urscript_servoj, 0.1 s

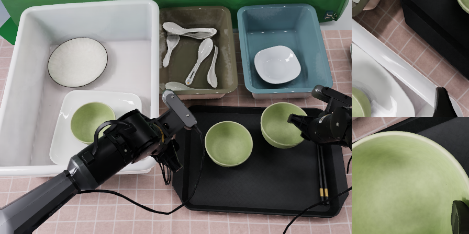R joints 0 89 -52 8 38 18, 330 -279 89, 30 7 -95, -37 -91 -18, 6. L joints -49 87 -76 12 65 1, 264 68 203, 33 -11 -94, -76 -62 -20, 28. Camera -1 -1 882, 43 6 -90, 2 -100 -5
servoj([-0.0037, 1.5589, -0.9010, 0.1398, 0.6617, 0.3159]) # right
rq_move(240) # right
servoj([-0.8522, 1.5208, -1.3251, 0.2042, 1.1425, 0.0244]) # left
rq_move(183) # left

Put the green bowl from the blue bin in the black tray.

servoj([0.0178, 1.5689, -0.8458, 0.1653, 0.5696, 0.3005]) # right
rq_move(255) # right
servoj([-0.7480, 1.4846, -1.3226, 0.1791, 1.1971, 0.0520]) # left
